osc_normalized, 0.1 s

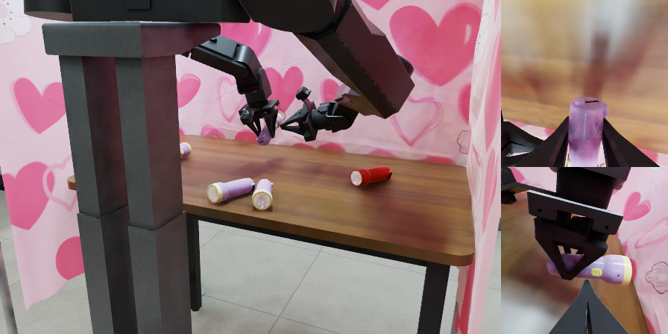R 562 10 120, -1 96 -27, 89 13 43, 0. L 537 56 97, 22 -19 -96, -1 98 -19, 36. Camera -569 -399 377, 87 40 -30, 42 -91 0

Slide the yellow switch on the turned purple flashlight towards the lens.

[-0.001, 0.046, -0.008, 0.000, 0.000, 0.000, 1.00, -0.006, -0.001, -0.001, -0.005, 0.007, 0.003, 0.61]
